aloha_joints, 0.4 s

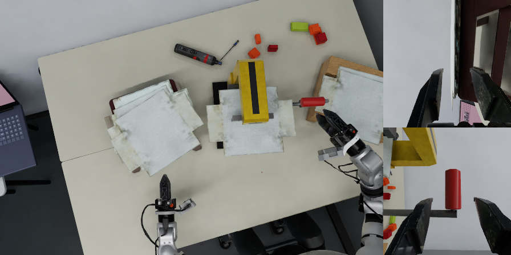R joints -52 -40 -1 -4 -38 -4 45, 422 -125 318, 89 45 -1, 1 1 100, 51. L joints -23 60 0 44 39 -44 15, 373 336 152, 98 -22 0, 0 -1 -100, 34. Camera 350 260 1261, 14 -4 -99, -26 -97 0
[-0.409, 1.052, -0.008, 0.766, 0.689, -0.762, 0.257, 0.41, -0.911, -0.691, -0.024, -0.065, -0.667, -0.064, 0.786, 0.62]

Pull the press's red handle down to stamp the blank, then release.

[-0.394, 1.063, 0.007, 0.760, 0.681, -0.746, 0.252, 0.42, -0.925, -0.702, -0.031, -0.043, -0.659, -0.071, 0.792, 0.62]
